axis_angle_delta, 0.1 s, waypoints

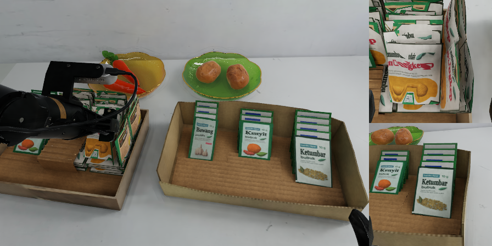R 178 -280 140, 96 7 -27, 5 -100 -8, 100. L 354 203 176, 63 -11 -77, -15 -99 1, 88. Camera 6 22 530, 70 1 -72, -1 -100 -2

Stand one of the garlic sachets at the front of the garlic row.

left position: 3.5 9.8 -1.8; rotation: 0.11 0.09 -0.99 2.7; gripper: 8.9
